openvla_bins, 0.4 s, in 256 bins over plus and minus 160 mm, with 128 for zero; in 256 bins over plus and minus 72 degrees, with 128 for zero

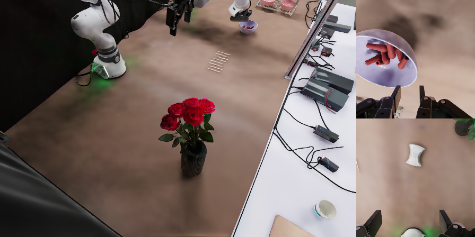R 7 -324 689, -8 48 87, -53 72 -45, 87. L 476 -755 1448, 30 0 95, -94 -19 30, 32. Camera 869, 0 -56 -83

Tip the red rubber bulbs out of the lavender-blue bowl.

128 128 128 128 128 128 254 123 136 133 128 128 128 93
